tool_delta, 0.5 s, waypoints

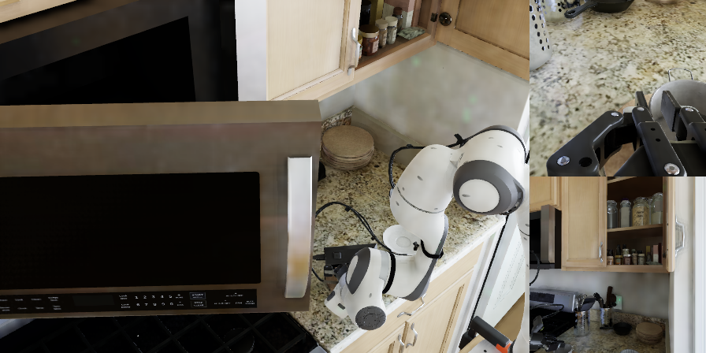R 212 1268 1151, -6 40 91, 100 -1 7, 22. Camera 1353, 0 65 76, 100 0 0

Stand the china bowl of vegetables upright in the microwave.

R538524489493494503499
